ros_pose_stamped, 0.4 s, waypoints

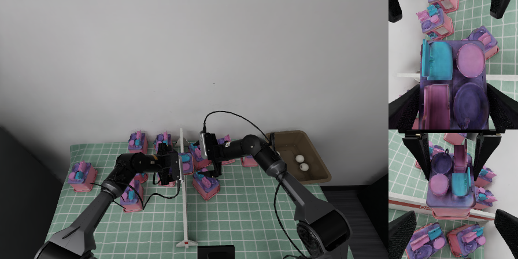R 340 -6 293, 25 72 -65, 88 10 46, 99. L 340 85 258, 44 -48 -76, -89 -8 -46, 77. Camera -66 22 919, 66 -2 -75, -3 -100 -1
right_pose: {position: {x: 0.3403, y: -0.0057, z: 0.2926}, orientation: {x: -0.535, y: -0.734, z: -0.401, w: 0.119}}
right_gripper: {position: 0.0992}
left_pose: {position: {x: 0.3395, y: 0.0851, z: 0.2580}, orientation: {x: 0.649, y: -0.677, z: 0.345, w: 0.009}}
left_gripper: {position: 0.0769}

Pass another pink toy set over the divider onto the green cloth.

right_pose: {position: {x: 0.3402, y: -0.0059, z: 0.2928}, orientation: {x: -0.536, y: -0.733, z: -0.401, w: 0.119}}
right_gripper: {position: 0.0995}
left_pose: {position: {x: 0.3417, y: 0.0826, z: 0.2670}, orientation: {x: 0.645, y: -0.675, z: 0.358, w: 0.010}}
left_gripper: {position: 0.0599}
